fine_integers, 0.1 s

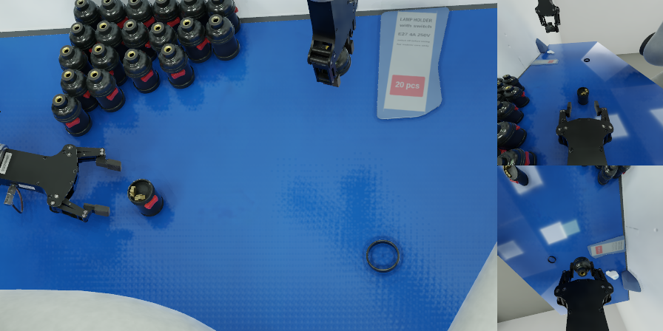R 465 -121 185, 0 0 -100, 96 -28 0, 39. L 368 193 45, -6 -95 -31, -100 7 1, 58. Camera 5 -202 861, 42 22 -88, 10 -98 -19
46527,-12140,18463,25128,18851,15,3886,36757,19343,4540,13850,-14716,9958,5842

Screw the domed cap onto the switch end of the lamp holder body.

46519,-12151,18441,25108,18883,21,0,36611,18580,4003,13779,-14708,9930,5766
